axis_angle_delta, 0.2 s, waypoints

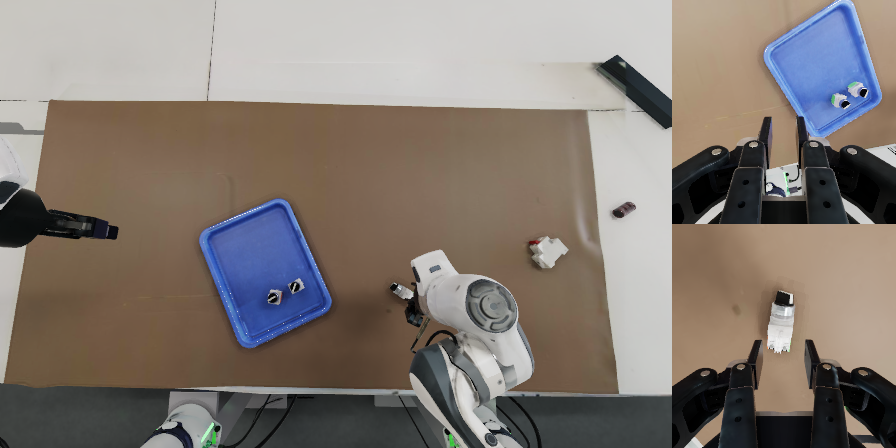R 396 -195 100, -2 5 -100, 91 -42 -3, 38. L 508 374 364, -2 -18 -98, -10 -98 18, 21. Camera 448 7 870, 15 -2 -99, 1 -100 2

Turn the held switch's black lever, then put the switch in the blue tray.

right position: -0.8 -0.6 -0.5; rotation: -0.44 -0.23 -0.87 2.9; gripper: 6.6
left position: 0.1 0.1 0.1; rotation: 0.72 0.10 0.69 0.2; gripper: 2.1
